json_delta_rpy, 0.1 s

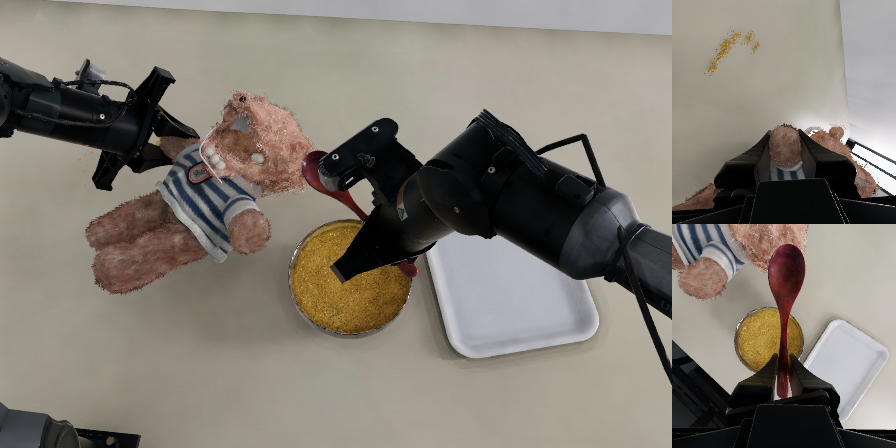R 255 -12 163, 19 22 -96, 70 -72 -2, 13. L 383 250 111, 31 -57 -76, 56 -53 63, 30. Camera 1 13 706, 44 4 -90, 10 -100 0

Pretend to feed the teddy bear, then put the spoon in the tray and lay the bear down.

{"right": {"position": {"x": 0.8, "y": -9.5, "z": -8.7}, "rotation": {"roll": 0.2, "pitch": 0.3, "yaw": -2.3}, "grip": 0.00}, "left": {"position": {"x": -5.4, "y": 5.4, "z": -2.8}, "rotation": {"roll": 0.6, "pitch": 1.1, "yaw": 0.6}, "grip": 0.00}}
